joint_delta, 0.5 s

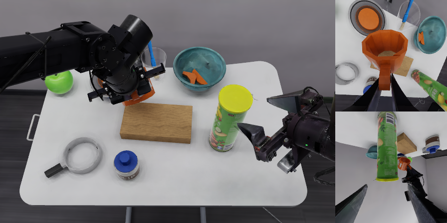R joints 4 47 23 -11 -30 159, 266 -201 221, 66 55 -51, -64 76 0, 87. L joints -37 108 82 -43 -8 -53, 360 57 156, 31 -12 -94, 27 -94 21, 15. Camera -33 -27 708, 53 1 -85, 0 -100 -1

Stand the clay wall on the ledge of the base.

R500500500500500500501 L492422325780408686485
